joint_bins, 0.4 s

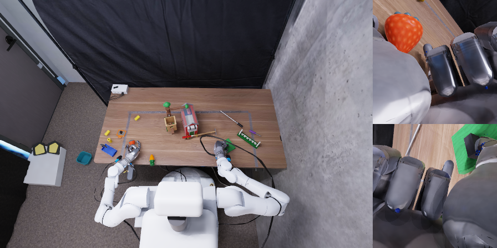R joints -75 -72 -30 -135 -108 -8 45, 418 -297 66, 47 -72 -50, -85 -51 -7, 38, tips -59 -139 235, -56 -186 235, -28 -145 135, -6 -146 132, 13 -153 122. L joints 84 42 -4 -81 154 27 37, 457 425 31, 93 38 -3, 38 -92 8, 69, tips -79 128 219, -81 212 219, -37 152 123, -16 154 122, 3 162 113. Camera -103 -32 1455, 46 2 -89, 1 -100 -2

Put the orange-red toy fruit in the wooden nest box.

128 128 128 128 128 128 128 107 128 128 128 128 128 128 128 128 128 128 128 128 128 128 128 129 129 128 126 128 128 126 0 134 142 127 134 114 128 128 128 128 128 128 128 128 128 128
